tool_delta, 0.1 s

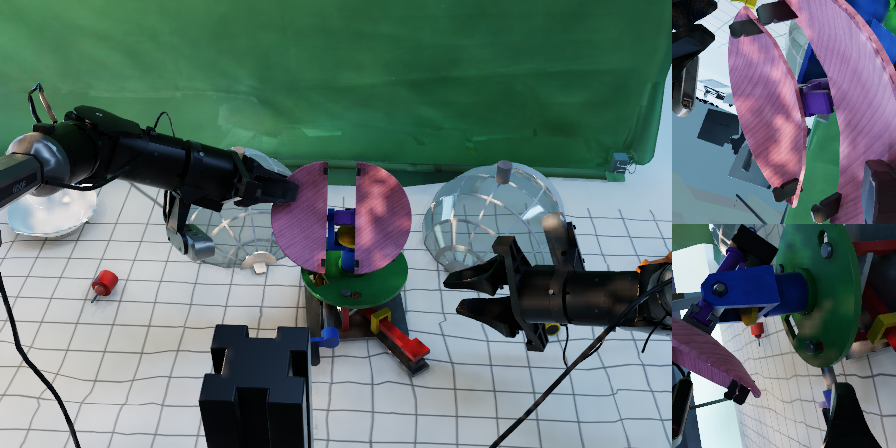R 147 608 600, -78 43 45, 37 91 -21, 33. L -59 521 677, 85 46 25, -44 38 81, 3. Camera 718, 0 64 77, 100 0 0

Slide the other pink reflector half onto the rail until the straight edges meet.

R500500500500500500499 L499497502500500500497
